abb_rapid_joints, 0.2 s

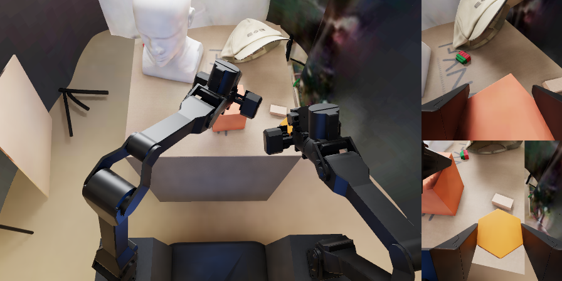R joints 10 69 37 -11 0 0, 335 -189 109, 73 13 -68, 18 -98 0, 45. L joints -34 113 78 -2 -4 -3, 461 -45 105, 69 -38 -61, -48 -88 0, 72. Camera -8 24 785, 41 0 -91, -1 -100 -1
T_ROB_R: MoveAbsJ [10.2,68.7,37.1,-10.9,0.1,0.0], vmax, fine, tool0;
T_ROB_R: g_MoveTo 45.0;
T_ROB_L: MoveAbsJ [-34.1,112.9,77.6,-2.4,-4.0,-3.3], vmax, fine, tool0;
T_ROB_L: g_MoveTo 72.1;

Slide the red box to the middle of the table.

T_ROB_R: g_MoveTo 40.0;
T_ROB_L: MoveAbsJ [-33.1,110.0,72.8,-0.8,-2.3,-1.7], vmax, fine, tool0;
T_ROB_L: g_MoveTo 72.4;
